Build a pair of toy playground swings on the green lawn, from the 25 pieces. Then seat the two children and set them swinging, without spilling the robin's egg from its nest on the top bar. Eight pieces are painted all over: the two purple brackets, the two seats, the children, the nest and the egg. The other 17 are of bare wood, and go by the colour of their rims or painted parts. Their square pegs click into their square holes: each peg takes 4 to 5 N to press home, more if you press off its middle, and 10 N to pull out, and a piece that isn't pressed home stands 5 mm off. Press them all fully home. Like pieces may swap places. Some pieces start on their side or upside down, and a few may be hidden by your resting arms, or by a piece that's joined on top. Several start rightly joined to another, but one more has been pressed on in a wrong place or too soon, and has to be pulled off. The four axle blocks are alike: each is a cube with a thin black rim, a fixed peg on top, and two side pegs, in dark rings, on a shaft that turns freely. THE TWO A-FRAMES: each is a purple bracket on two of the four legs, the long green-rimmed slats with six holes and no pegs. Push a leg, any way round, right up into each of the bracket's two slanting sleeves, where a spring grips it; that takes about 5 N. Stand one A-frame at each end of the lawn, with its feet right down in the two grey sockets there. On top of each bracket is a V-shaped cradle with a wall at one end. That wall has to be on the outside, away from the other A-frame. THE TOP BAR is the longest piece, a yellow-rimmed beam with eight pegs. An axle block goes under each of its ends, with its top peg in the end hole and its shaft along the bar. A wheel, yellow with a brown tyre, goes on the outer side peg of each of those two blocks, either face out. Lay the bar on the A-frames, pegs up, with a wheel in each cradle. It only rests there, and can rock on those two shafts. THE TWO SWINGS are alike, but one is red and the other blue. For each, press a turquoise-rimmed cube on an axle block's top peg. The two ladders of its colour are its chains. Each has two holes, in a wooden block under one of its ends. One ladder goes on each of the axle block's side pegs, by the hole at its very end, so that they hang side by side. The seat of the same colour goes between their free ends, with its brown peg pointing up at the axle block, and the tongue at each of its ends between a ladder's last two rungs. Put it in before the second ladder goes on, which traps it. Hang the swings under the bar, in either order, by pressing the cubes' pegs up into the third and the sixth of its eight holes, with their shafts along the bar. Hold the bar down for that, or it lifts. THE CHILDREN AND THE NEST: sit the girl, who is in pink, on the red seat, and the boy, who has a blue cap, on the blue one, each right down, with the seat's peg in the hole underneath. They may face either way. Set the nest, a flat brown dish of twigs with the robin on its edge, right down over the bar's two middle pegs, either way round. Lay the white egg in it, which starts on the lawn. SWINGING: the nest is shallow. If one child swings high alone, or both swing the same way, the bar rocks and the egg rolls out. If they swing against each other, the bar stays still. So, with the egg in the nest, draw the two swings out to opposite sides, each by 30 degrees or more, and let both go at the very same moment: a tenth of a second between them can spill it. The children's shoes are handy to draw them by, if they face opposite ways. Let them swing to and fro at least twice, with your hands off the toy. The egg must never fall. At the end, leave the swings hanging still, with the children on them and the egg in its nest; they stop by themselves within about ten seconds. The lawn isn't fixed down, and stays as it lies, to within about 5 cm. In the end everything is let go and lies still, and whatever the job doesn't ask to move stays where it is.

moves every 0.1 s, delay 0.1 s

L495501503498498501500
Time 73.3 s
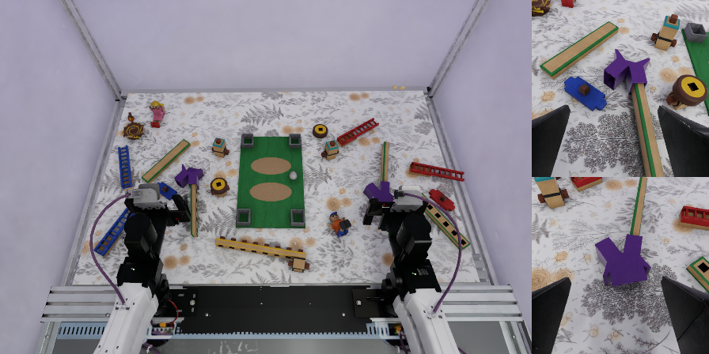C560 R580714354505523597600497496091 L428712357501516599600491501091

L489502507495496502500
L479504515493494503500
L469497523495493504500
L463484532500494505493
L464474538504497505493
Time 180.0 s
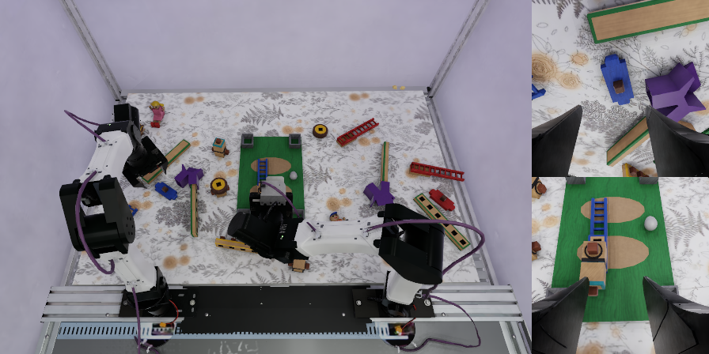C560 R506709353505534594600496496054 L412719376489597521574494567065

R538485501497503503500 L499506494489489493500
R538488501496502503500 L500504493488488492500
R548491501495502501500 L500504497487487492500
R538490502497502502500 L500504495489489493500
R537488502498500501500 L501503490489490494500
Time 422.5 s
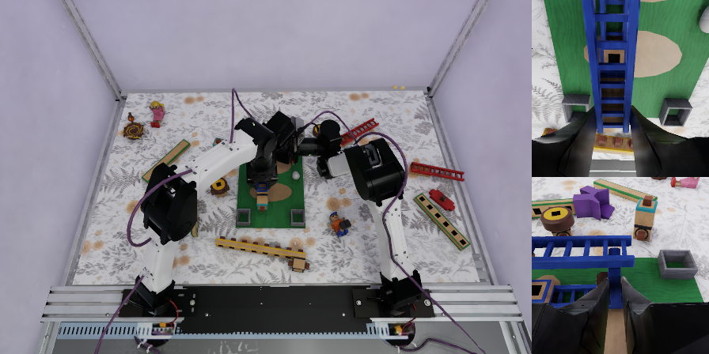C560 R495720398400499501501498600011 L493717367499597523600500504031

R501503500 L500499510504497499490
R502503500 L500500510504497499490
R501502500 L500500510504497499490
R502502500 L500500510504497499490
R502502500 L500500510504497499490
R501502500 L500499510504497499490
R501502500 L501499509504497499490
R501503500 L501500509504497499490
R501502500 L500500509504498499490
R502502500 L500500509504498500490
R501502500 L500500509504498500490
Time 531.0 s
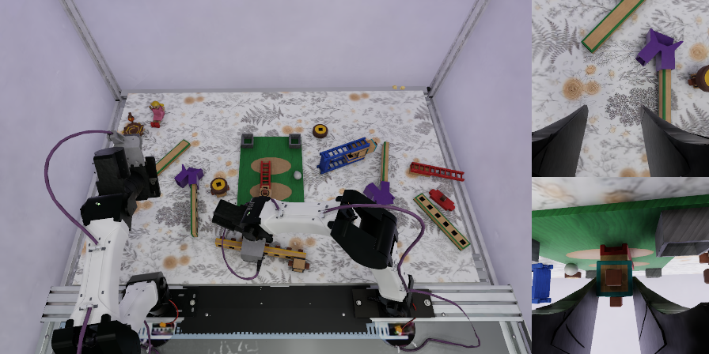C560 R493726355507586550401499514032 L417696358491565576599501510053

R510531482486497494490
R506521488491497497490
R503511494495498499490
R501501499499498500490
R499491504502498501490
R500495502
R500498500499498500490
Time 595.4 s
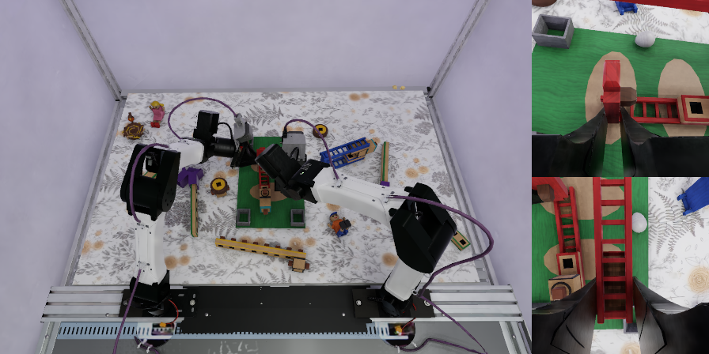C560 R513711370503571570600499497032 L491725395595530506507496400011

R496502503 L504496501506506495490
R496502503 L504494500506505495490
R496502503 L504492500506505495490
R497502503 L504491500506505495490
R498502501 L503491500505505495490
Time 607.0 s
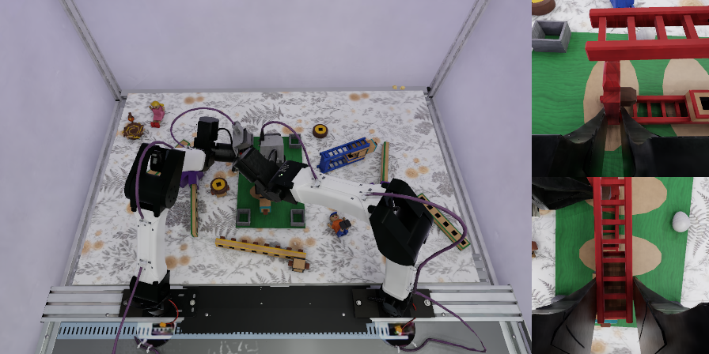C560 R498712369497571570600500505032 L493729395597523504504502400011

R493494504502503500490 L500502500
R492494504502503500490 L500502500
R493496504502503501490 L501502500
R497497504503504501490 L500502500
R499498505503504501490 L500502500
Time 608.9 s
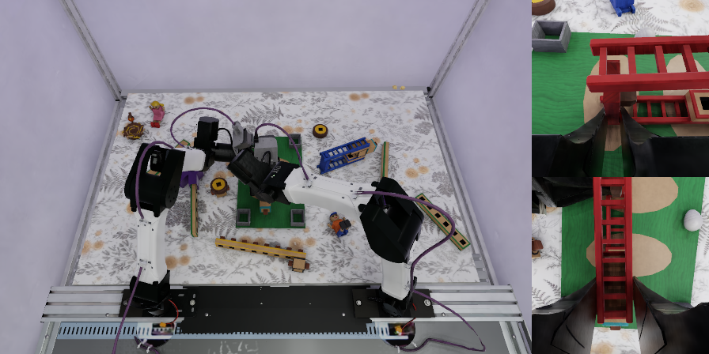C560 R496714369497572570600499505032 L493729395597523504504502400011

R501498503502503500490
R500498503
R500498502
R499497502
R499497501
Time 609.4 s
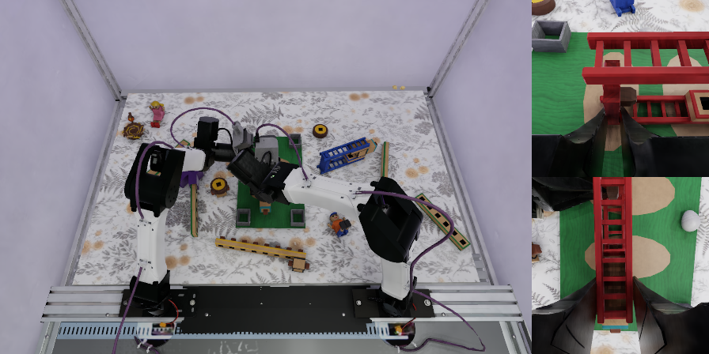C560 R497714369499571571600499502032 L493729395597523504504502400011

R499497501
R499497501
R499497501
R499497501
R499497501
R499497501
R499498501
R499498501
R499499502
R499500503500501501490
R499501504
R499501505500501502490
R499500505
R498498504
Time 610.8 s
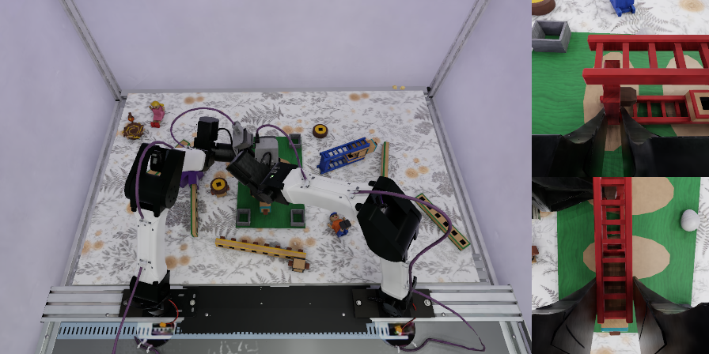C560 R497715369500571571600498502032 L493729395597523504504502400011

R498498503
R498498503
R499498504
R499498504
R499498504
R498498503
R498498503
R498499502
R498499502
R498499502
R499499502
R499499502
R499499502
R499499502
R498499501
R498499501
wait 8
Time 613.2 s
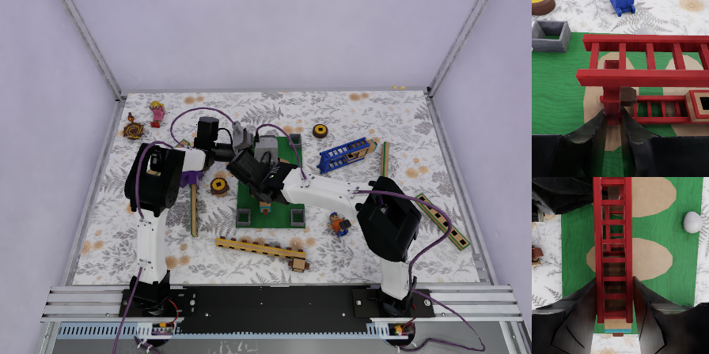C560 R496715370499570571600500502032 L493729395597523504504502400011

hold
hold
L501502500498500502490
L501502500497500503490
L501502500497499503490
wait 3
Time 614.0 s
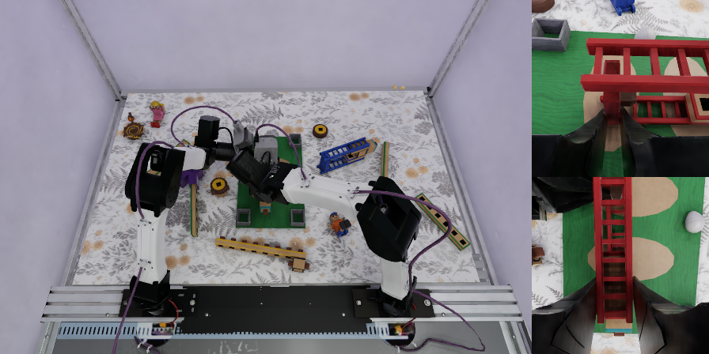C560 R496715370498571571600500502032 L493729395597524504504500400011

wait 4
R501502500
R501503500
R501505500
R501506500499500499490
R502508499
R502509498498500497490
R502509498
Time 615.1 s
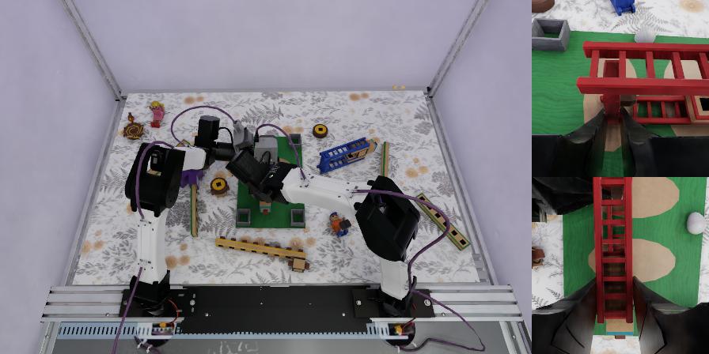C560 R495716370498570571600501502032 L493729395597524504504500400011

R502510498498500497490
R503510497498500497490
R503510497498500497490
R504508497
R504506497499500498490
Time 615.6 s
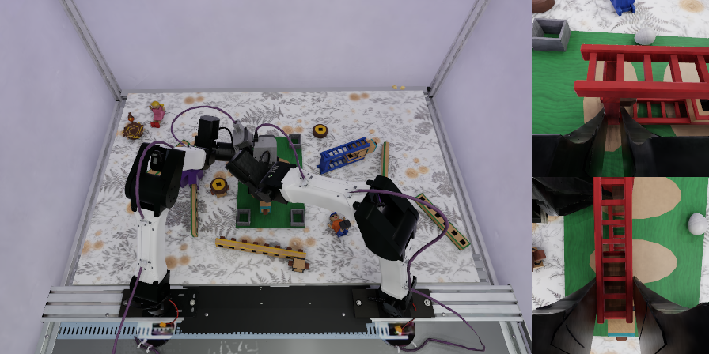C560 R495716371498570571600501501032 L493729395597524504504500400011

R504506497
R504506497
R504506497
R504506497
R504506497
R504506497
R504506497
R504506497
R504506497
R504505497
R504505497
R502500499499500499490
R501494500500500500490
R503493499499501499490
R505493498
R505495498
R504498498
R504498498
R504498498
R504498498
R504498498
R504498498
R504498498
R504498498
R504498498
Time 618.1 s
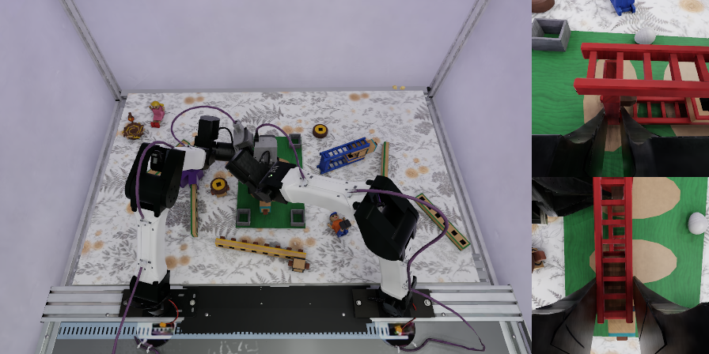C560 R495716371499570571600501500032 L493729395597524504504500400011

R503498498
R502498498
R502498499
R501498499
R501498499
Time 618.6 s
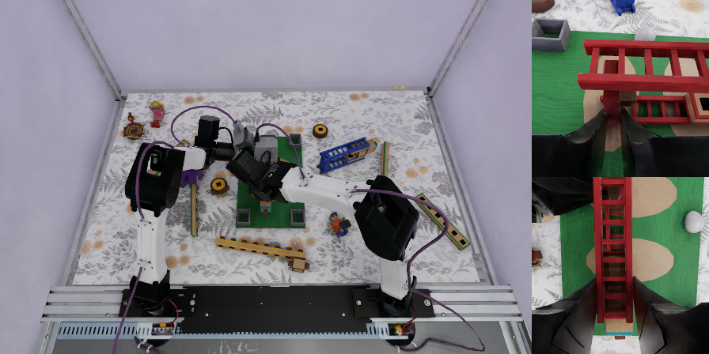C560 R496716370500571571600500500032 L493729395597524504504500400011

R501498499
R501498499
R500498499
R499498500
R499498500
R499498500
R499498500
R499498500
R499498500
R499498500
R499498500
R499498500
R499498500
R499498500
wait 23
R497499499
R495499498
R495499498
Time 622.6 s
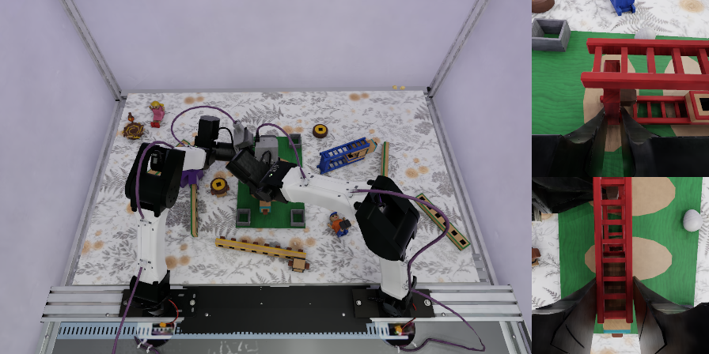C560 R496715370500571570600499500032 L493729395597524504504500400011

R496500499
R497501500
R497501500
R497501500
R497501501
R497501501
R497501501
R497501501
R497501501
R496501500
R496501500
R497501501
R497501501
R497501501
R497501501
R497501501
R497501501
R497501501
R497501501
R497501501
R498501501
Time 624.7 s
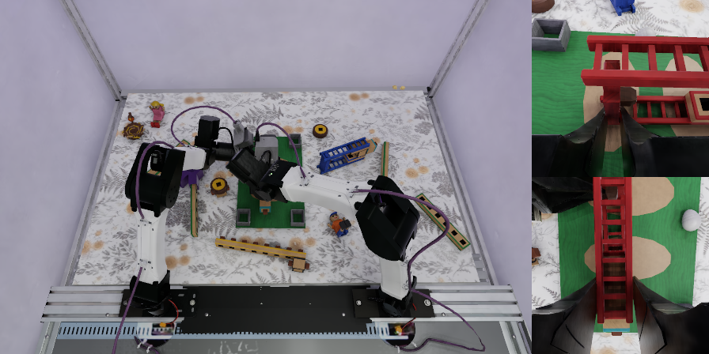C560 R496715370500572570600499500032 L493729395597524504504500400011

R498501500
hold
hold
hold
hold
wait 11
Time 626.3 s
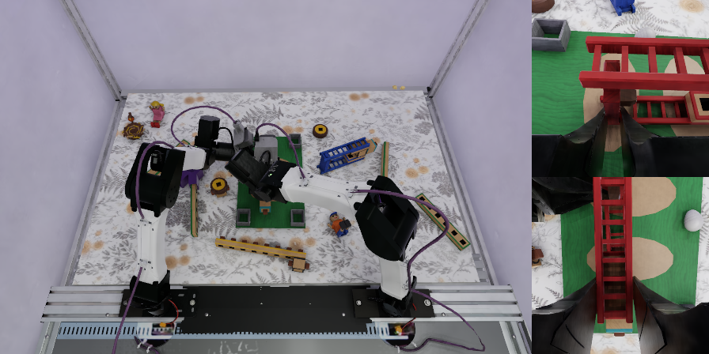C560 R496715370500571570600500500032 L493729395597524504504500400011

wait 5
L501501499499500503490
L501501499499500505490
L501501500499500505490
L501501499500500504490
L500501498500500503490
hold
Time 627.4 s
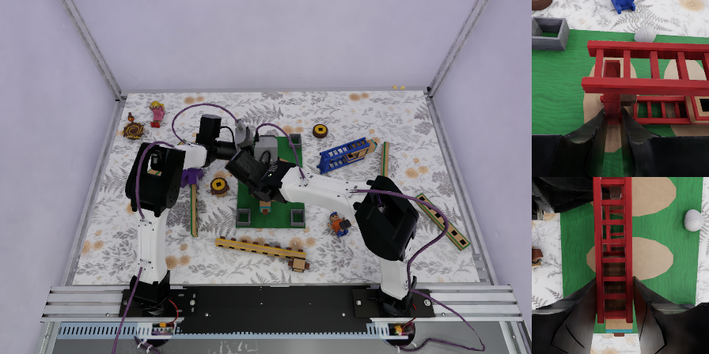C560 R496715370500571570600500500032 L493729395596526503503499400011

hold
L500500499500499504490
L501500499501499507490
L501500499500499507490
L501501499501499506490
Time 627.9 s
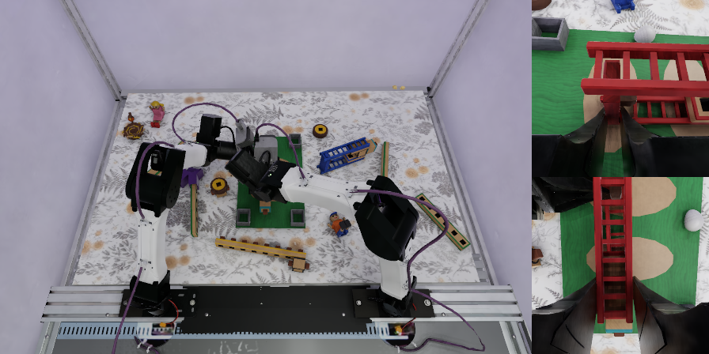C560 R496715370500571570600500500032 L493729395596528502503500400011

L499501499501499505490
L499501499501498504490
L499501499500498504490
L499501499500498504490
R502500501 L499501499500498504490
